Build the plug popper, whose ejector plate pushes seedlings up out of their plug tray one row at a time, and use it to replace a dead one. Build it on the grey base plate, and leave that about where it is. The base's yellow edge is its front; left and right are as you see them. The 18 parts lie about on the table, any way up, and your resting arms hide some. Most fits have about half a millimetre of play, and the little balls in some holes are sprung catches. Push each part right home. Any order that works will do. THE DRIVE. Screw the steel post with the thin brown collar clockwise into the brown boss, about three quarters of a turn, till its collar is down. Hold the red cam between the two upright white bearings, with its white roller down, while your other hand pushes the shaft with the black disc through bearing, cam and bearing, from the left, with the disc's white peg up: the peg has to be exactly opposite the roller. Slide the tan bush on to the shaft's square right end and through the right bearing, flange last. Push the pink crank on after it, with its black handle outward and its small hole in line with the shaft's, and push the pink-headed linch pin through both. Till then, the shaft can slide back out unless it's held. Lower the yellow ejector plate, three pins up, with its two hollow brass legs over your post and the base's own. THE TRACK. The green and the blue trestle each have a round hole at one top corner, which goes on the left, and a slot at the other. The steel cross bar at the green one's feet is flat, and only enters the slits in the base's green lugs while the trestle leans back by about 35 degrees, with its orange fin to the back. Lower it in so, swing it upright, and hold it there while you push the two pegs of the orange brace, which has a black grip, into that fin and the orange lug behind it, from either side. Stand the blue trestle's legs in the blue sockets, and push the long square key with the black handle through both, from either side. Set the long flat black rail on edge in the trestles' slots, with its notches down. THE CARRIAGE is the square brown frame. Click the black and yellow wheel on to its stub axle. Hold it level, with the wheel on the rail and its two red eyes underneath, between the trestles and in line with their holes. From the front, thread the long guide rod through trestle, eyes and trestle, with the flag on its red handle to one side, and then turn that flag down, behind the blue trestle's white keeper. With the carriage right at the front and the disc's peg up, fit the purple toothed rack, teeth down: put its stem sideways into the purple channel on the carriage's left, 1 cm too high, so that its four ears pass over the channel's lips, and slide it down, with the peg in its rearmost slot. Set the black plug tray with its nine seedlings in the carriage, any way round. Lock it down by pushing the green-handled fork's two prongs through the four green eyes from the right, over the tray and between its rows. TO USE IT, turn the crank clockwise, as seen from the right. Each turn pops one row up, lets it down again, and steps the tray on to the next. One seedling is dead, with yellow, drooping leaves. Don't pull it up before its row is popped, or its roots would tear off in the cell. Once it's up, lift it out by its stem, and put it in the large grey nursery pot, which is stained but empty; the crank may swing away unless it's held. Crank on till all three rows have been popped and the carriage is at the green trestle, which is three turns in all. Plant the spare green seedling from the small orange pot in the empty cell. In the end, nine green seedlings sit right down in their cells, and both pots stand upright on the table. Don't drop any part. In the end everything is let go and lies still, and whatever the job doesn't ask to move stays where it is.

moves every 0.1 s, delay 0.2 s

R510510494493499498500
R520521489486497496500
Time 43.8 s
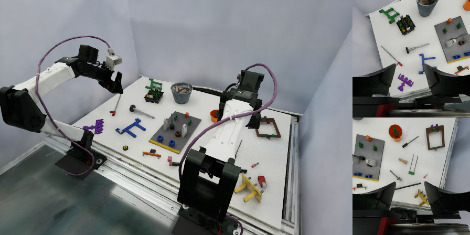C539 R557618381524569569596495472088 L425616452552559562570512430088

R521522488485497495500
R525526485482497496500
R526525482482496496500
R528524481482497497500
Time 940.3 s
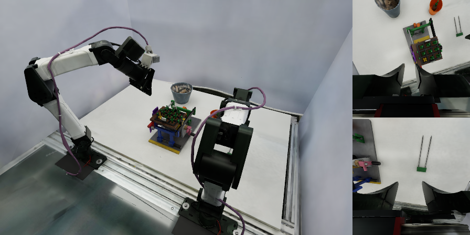C539 R553646386512586549590511459074 L467607427552572546567499426033

R527518494482507500500 L482487521520522490500
R523513495486506499500 L489490515517519491500
R520515496488505499500 L488488514521519491500
R517515497490504499500 L490486512524520491500
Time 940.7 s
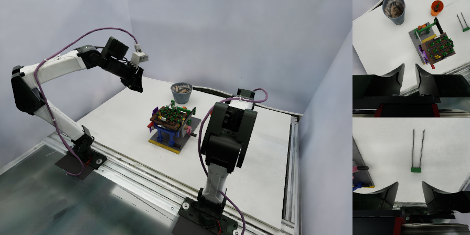C539 R559653387513593534588505452074 L456608435560564548558506419033

R513519494491503500500 L485488513527520493500
R509523490492503501500 L483484514528518494500
R506518488494502501500 L494481508524516494500
R503510489496501501500 L498484505520513495500
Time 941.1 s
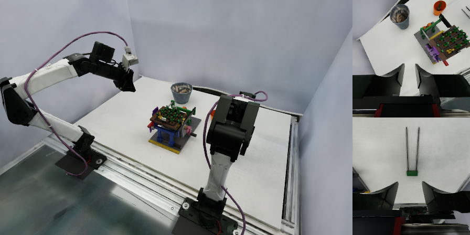C539 R562659387514596526587501450074 L448609440567555551550518415033

R502506490496501501500 L499489503515510495500
R501504490497501501500 L496492504512507496500
R500503490497501502500 L496491503510505496500
R499503490497501502500 L499490502510505496500
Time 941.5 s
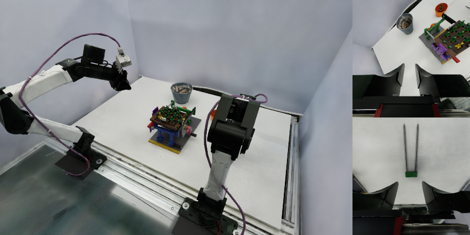C539 R563661387514596525586501450074 L443607442571546554544530416033

R499502490497501502500 L500492501509505496500
R499502490497501502500 L501493501507505496500
R499502490497501502500 L504496500505504496500
R499502490497501502500 L507498499502504497500
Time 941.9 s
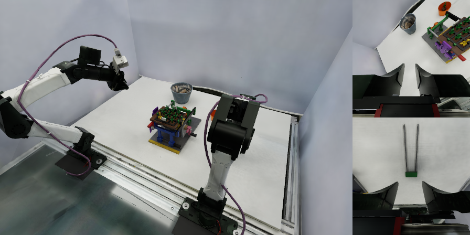C539 R563661387514596525586501450074 L440607443570544556544535417033

R499502490497501502500 L508500499502505497500
R499502490497501502500 L508498499502505497500
R498502491497500502500 L508498498502505497500
R498501494 L507498499502504497500
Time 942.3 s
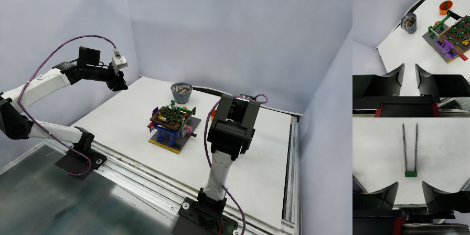C539 R563661386513596524586501449074 L440607443570543556545535418033

R498500497 L507498499502504497500
L507498498502504497500
L507498499502504497500
L507498499502504497500
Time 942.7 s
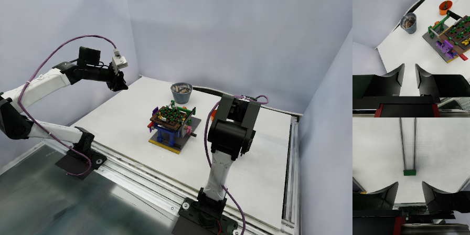C539 R563662384513597522586500449074 L440607443570544556545535418033

L507498498502504497500
L507498499502504497500
L507498499502504497500
L507498499502504497500
L507498498502504497500
L507498499502504497500
L507497499502504497500
L507495499502504497500
L506495499502504497500
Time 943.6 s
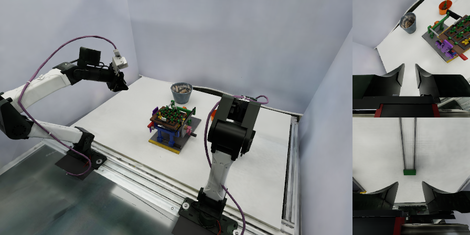C539 R563662384512597521586500449074 L440608443570544556544534417033

L506495499502504497500
L506495500503503497500
L505495500503503497500
L505496500503503497500
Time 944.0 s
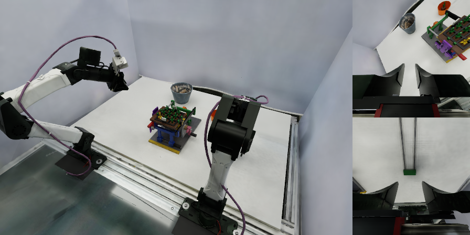C539 R563662384512597521586500449074 L440608443571544555544534417033

L505496500502503497500
L505496500502503497500
L505495500503503497500
L504495500503503497500
L504495500503502497500
R502507505502500500500 L504496500502502497500
R503513510504500499500 L504496500503502498500
R504514510504500499500 L504495500503502498500
R503518508 L504496500503502498500
R502520506501500501500 L504495500503502497500
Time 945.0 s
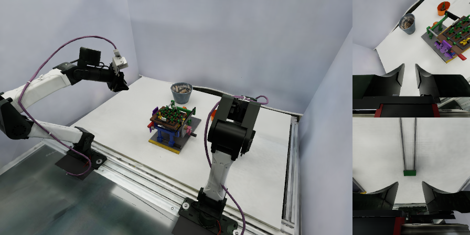C539 R563662384513596523586501449074 L441608443571543555543534417033

R501520505 L504495500503502497500
R501520503 L504495500503502498500
R501518503 L504495500502502498500
R501517503 L504495500503502497500
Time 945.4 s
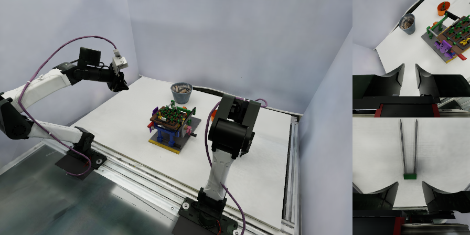C539 R563666386513596524586501449074 L441608443572543555543534417033

R501517502499500501500 L504495500503502497500
R500517501 L504495500502502498500
R500517500498500501500 L504495500502502498500
R499514499 L504495500503502498500
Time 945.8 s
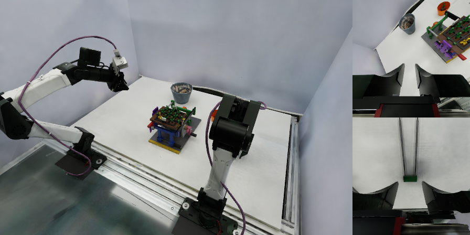C539 R563668386513596524586501449074 L441608443572543555543534417033

R500512500 L504495500503502497500
R500510500 L504495500502502498500
R500509501 L504495500502502498500
R500509500 L504495500502502497500
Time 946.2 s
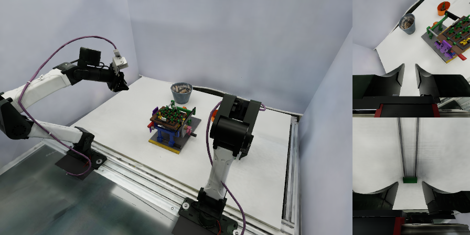C539 R563670386512596523586501449074 L441608443572543555543534417033

R500509500 L504495500503502497500
R500509500 L504495500503502498500
R500509500 L504495500503502498500
R500509500 L504495500502502498500
R499508499 L504495500502502498500
R499505499 L504495500502502498500
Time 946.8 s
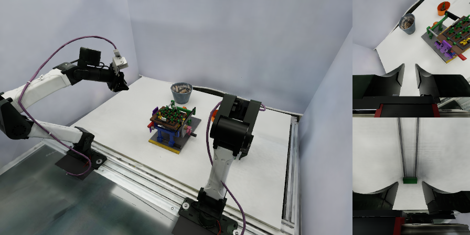C539 R563671386512597523586501449074 L441608443572543555543534417033

L504495500502502498500
L504495500502502497500
L504495500502502498500
L504496500502502498500
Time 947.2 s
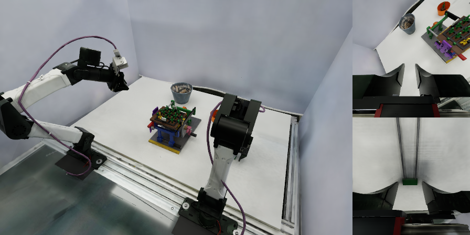C539 R563672385512597522586501449074 L441608443572543555543534417033

L503497500502502498500
L503497500502502498500
L503497499502502498500
L503498499
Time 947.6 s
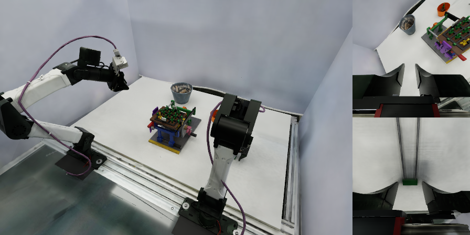C539 R563672386512597522586501449074 L441608443572542555543534417033

L502498499
L502498499
L502498499
L502499499
L502498499
L502499499
L501498499
hold
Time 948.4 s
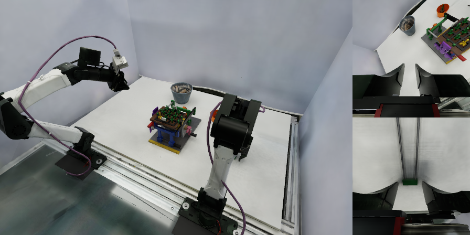C539 R563672386512597522586501449074 L441607443573542555543534417033

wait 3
R500500500500500500460
R500500500500500500460
R500500500500500500460
R500500500500500500460
